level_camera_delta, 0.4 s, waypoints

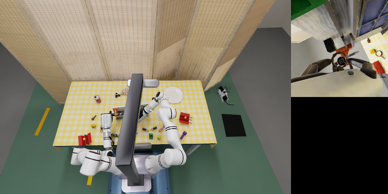R -107 1171 580, -92 4 39, -13 91 -40, 36, tips -7 71 134, -6 129 141, -14 89 85, -32 88 81, -51 93 79. L -271 1170 557, 25 64 73, -9 -74 67, 22, tips 13 73 133, 16 119 139, 20 86 84, 37 87 77, 56 94 73. Camera 1365, 1 85 53, 100 -1 0

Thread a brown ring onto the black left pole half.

R497501499499501501464t500500500i500500500m500500500 L500500500500500500478t500500500i500500500
